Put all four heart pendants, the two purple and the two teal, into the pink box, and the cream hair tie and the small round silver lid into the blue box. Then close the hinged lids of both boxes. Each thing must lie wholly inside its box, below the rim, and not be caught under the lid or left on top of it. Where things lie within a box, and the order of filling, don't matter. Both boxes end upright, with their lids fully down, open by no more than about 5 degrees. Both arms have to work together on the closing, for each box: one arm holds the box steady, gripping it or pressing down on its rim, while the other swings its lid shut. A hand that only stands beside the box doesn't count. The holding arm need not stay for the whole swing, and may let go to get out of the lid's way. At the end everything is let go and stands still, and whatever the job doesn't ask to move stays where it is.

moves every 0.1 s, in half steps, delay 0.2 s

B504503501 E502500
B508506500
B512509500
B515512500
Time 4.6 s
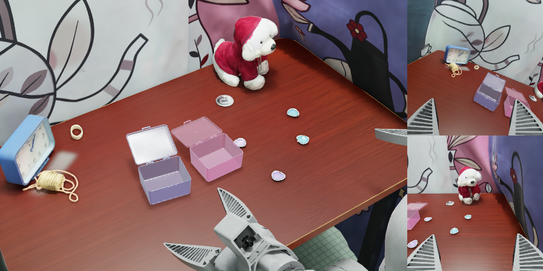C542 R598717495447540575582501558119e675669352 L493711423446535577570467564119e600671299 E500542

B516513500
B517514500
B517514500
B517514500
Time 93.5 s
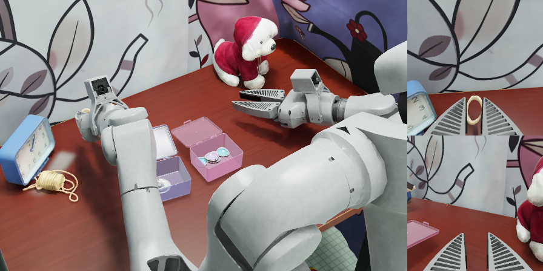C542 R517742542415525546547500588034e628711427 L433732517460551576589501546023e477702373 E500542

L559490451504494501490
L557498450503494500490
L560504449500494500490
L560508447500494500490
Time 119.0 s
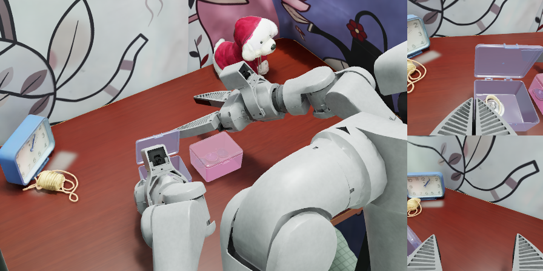C542 R485731513421550536541499591118e609714430 L467744475472562574593498537001e484698330 E500542

R511506481
R508506481
R508506486
R508506486
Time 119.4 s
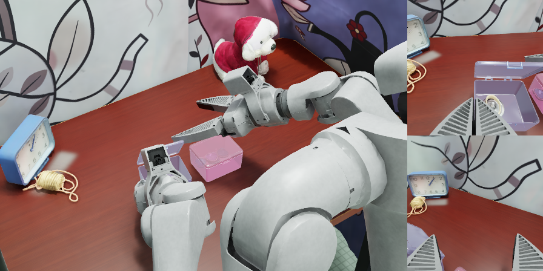C542 R486731509421550536541499591118e611714427 L467744475472562574593498537001e484698330 E500542

R506504487
R506502487
R506502487
R504504491
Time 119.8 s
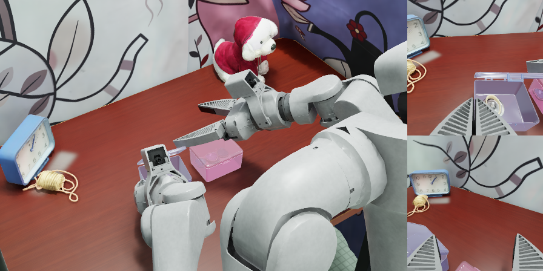C542 R487732507421550536541499591118e612714425 L467744475472562574593498537001e484698330 E500542

R503504495
hold
hold
hold
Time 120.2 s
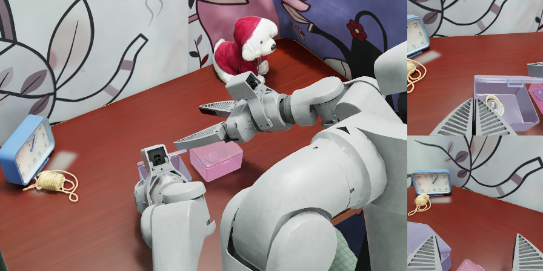C542 R488732506421550536541499591118e613714424 L467744475472562574593498537001e484698330 E500542

hold
hold
hold
L500500500500500500516
L500500500500500500516
L500500500500500500513
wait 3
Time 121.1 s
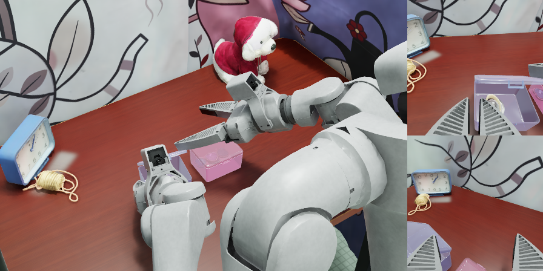C542 R488732506421550536541499591118e613714424 L467744475472562574593498537016e484697330 E500542

hold
L505484486
L511470471
R505506489 L511468454
R509510480 L508474447502502501500
R505508482 L508488461e507468449
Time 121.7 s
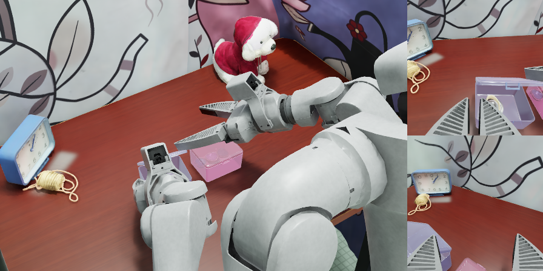C542 R489733505421550536541499591118e613713423 L467738470472561574593497537016e485695326 E500542

R504510481 L503492468503500502500
R504510481 L496488468
R504512481 L496490468504500501500
R503508490 L499494477
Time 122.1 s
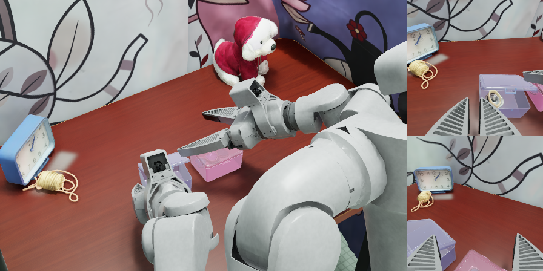C542 R490735502421550536541499591118e616713420 L467735463471559575593498537016e487690317 E500542

R503510490 L501500488
R503510490
R501512488
R501512491
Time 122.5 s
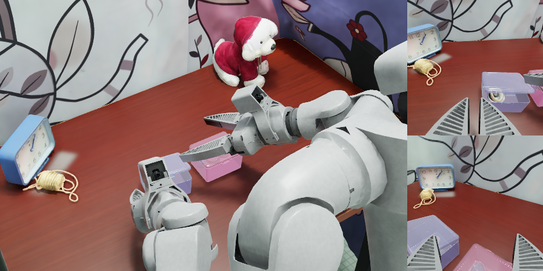C542 R491736500421550536541499591118e618713418 L467735460472558576593497537016e488687312 E500542

R501512491
R500508493
R500508493
R501510496
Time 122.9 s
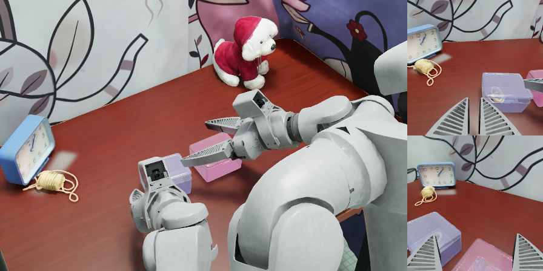C542 R491738499421550536541499591118e619712416 L467735460472558576593497537016e488686312 E500542

R501510496
R500506497
hold
hold
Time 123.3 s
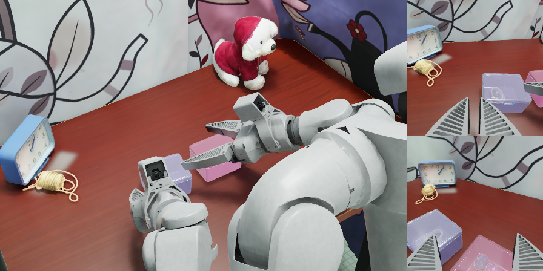C542 R491739498421550536541499591118e620712415 L467735460472558576593497537016e488686312 E500542

hold
R506480495500498500500 L506492487502500501540
R514460490 L512484472503500502540
R531458488504500505500 L518488468504500501526
R538468485504500508500 L515496472503500500508
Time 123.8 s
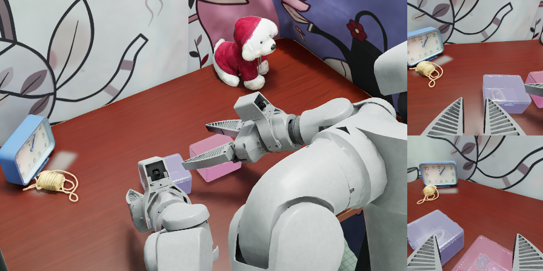C542 R492737497421550535540499592118e621712415 L467733459471557577593498537043e489685310 E500542

R537484479501498508500 L512498476
R528486481500498507500 L510498483
R523490485 L506498492
R519490487499500504500 L502500497
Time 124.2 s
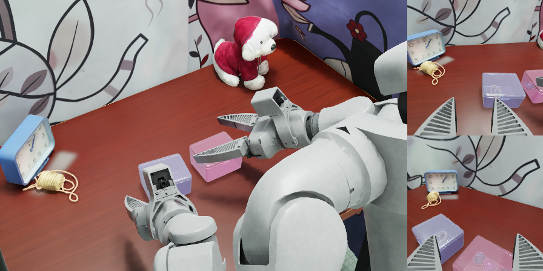C542 R499731495419545537540498592118e628709410 L469731454470555578593498537059e492679304 E500542

R516490492 Le492490497
R511494491500500503500 Le492490497
R510494493 L503504500
R511494495500500503500 L501506498
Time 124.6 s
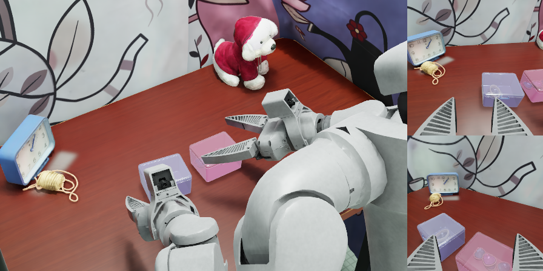C542 R502729493418544537540499591118e632707406 L469730454470555578593498537059e492678303 E500542

R511494498 L501504498
R509494494500498503500
R506494495
R502496497
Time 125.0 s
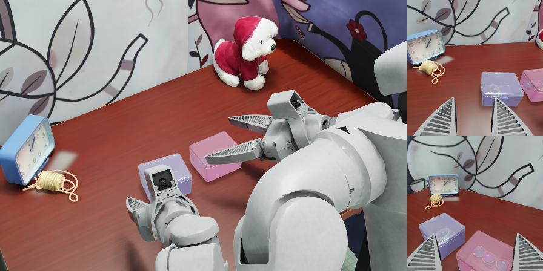C542 R504729492417542537540498591118e635706404 L469731454471555578593497537059e492678303 E500542

R501496498
R500496500e496498492
hold
R500496503
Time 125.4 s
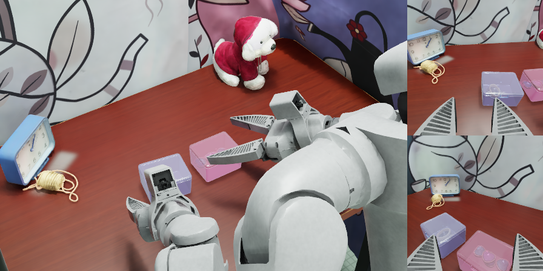C542 R505728491417542537540498592118e636705403 L469731453471555578593497537059e491678303 E500542

hold
hold
hold
hold
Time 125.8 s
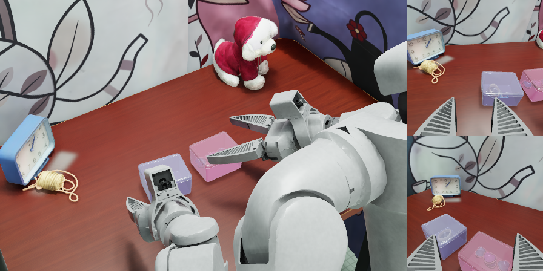C542 R505728491417541536540499592118e635705403 L469731453471555578593497537059e491678303 E500542

hold
hold
hold
hold
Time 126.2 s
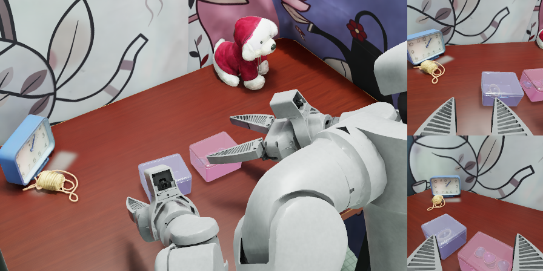C542 R505728491417542537540499592118e635705402 L469731453471555578593497537059e491678303 E500542

hold
hold
hold
hold
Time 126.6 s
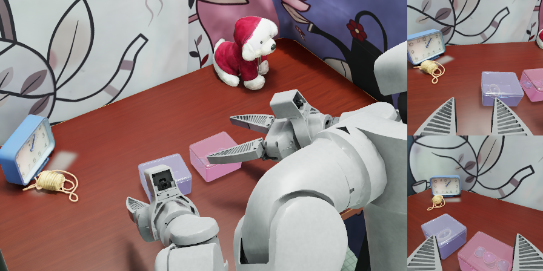C542 R505728492417542537540499592118e635705402 L469731453471555578593497537059e491678303 E500542

hold
hold
hold
hold
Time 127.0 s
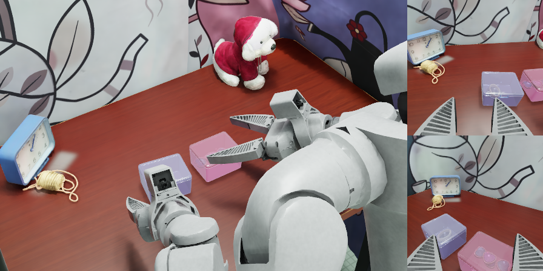C542 R505728492417542537540499592118e635705402 L469731453471555578593497537059e491678303 E500542

done
